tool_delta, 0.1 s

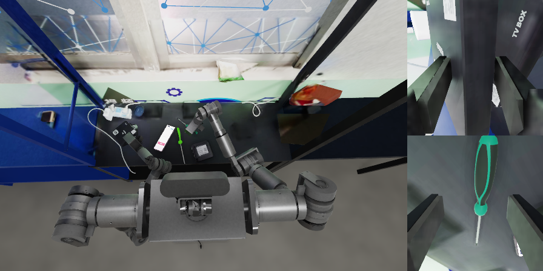R -45 1206 474, -16 97 18, -59 5 -80, 41. L -400 1165 383, -60 55 59, 39 84 -39, 27. Camera 1280, 1 95 33, 100 -1 0

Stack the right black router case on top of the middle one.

R496501509497504506499 L499505507500500500489
